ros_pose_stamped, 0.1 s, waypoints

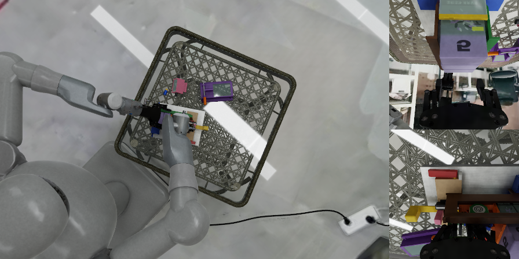R 488 -51 94, 9 5 -99, -56 83 0, 13. L 459 20 157, 40 -59 -70, 82 57 -1, 58. Camera 414 -191 1491, 7 7 -99, 71 -70 0
right_pose: {position: {x: 0.4881, y: -0.0512, z: 0.0944}, orientation: {x: -0.293, y: 0.955, z: 0.013, w: 0.050}}
right_gripper: {position: 0.0131}
left_pose: {position: {x: 0.4593, y: 0.0203, z: 0.1572}, orientation: {x: 0.427, y: 0.817, z: -0.183, w: 0.342}}
left_gripper: {position: 0.0581}

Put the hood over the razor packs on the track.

right_pose: {position: {x: 0.4874, y: -0.0525, z: 0.1172}, orientation: {x: -0.289, y: 0.956, z: 0.012, w: 0.047}}
right_gripper: {position: 0.0119}
left_pose: {position: {x: 0.4597, y: 0.0204, z: 0.1572}, orientation: {x: 0.427, y: 0.817, z: -0.183, w: 0.342}}
left_gripper: {position: 0.0578}
